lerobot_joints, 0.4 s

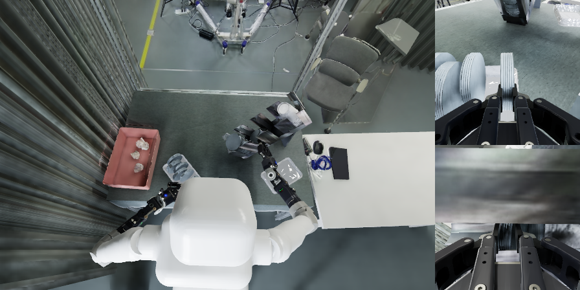R joints -22 -38 47 -73 -10 -16 -20, 528 -278 181, 96 26 3, 18 -59 -79, 23. L joints 10 37 -34 -101 -67 -12 -4, 302 132 68, 60 -68 -42, -75 -66 -1, 15. Camera -15 -25 1223, 44 -1 -90, 1 -100 2
{"right_j1.pos": -21.7, "right_j2.pos": -37.9, "right_j3.pos": 46.7, "right_j4.pos": -72.9, "right_j5.pos": -10.2, "right_j6.pos": -15.6, "right_j7.pos": -20.3, "right_grip.pos": 26, "left_j1.pos": 10.2, "left_j2.pos": 37.2, "left_j3.pos": -34.3, "left_j4.pos": -101.0, "left_j5.pos": -67.4, "left_j6.pos": -12.0, "left_j7.pos": -3.9, "left_grip.pos": 17}

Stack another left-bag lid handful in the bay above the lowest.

{"right_j1.pos": -18.1, "right_j2.pos": -40.8, "right_j3.pos": 46.4, "right_j4.pos": -77.9, "right_j5.pos": -10.1, "right_j6.pos": -15.0, "right_j7.pos": -22.5, "right_grip.pos": 27, "left_j1.pos": 11.4, "left_j2.pos": 40.5, "left_j3.pos": -31.8, "left_j4.pos": -110.6, "left_j5.pos": -63.4, "left_j6.pos": -10.1, "left_j7.pos": -10.8, "left_grip.pos": 0}
